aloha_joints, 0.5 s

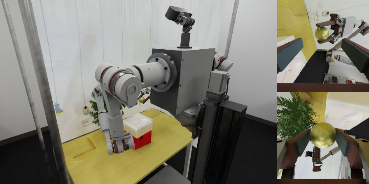R joints 116 -97 80 109 54 -105 -59, 399 -86 301, 6 83 -56, -98 -7 -21, 51. L joints -97 -99 110 -118 -59 92 -30, 399 -15 332, -6 -94 -33, -18 -31 93, 78. Camera -420 636 771, 72 -61 -34, -65 -76 0
[-1.692, -1.730, 1.925, -2.057, -1.034, 1.598, -0.525, 1.00, 2.027, -1.692, 1.391, 1.903, 0.939, -1.835, -1.029, 0.65]

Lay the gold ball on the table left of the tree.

[-1.657, -1.829, 2.046, -1.940, -0.895, 1.489, -0.465, 1.00, 2.027, -1.692, 1.391, 1.903, 0.939, -1.835, -1.029, 0.38]
